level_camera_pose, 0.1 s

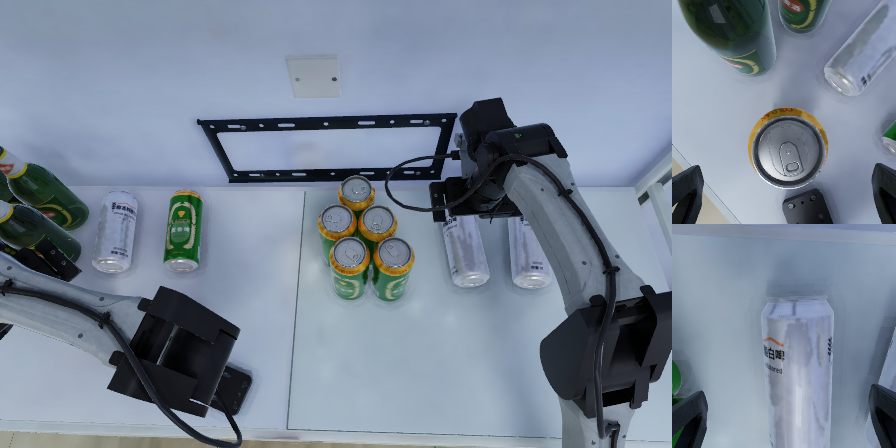R 200 671 374, -3 98 20, 100 2 6, 98. L -470 583 201, -30 91 26, 66 0 75, 98. Camera 787, -4 88 47, 100 5 0
R550668344497598520600502506098 L383646300470591526566500575098

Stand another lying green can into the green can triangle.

R551670342499599516600500506098 L382646301468591527566501575098
